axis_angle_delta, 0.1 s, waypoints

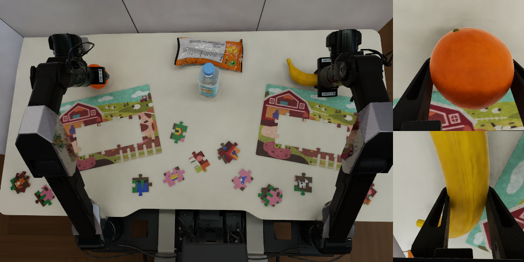R 460 -321 36, 27 0 -96, -96 -4 -27, 35. L 473 355 52, 37 3 -93, 1 -100 -3, 70. Camera 147 -2 849, 19 5 -98, 1 -100 -5

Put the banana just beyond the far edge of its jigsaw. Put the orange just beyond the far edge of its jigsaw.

right position: 0.2 -0.3 -0.2; rotation: 0.39 0.82 0.42 0.8; gripper: 2.3
left position: 0.3 0.1 -0.3; rotation: -0.53 -0.27 -0.80 0.8; gripper: 6.0
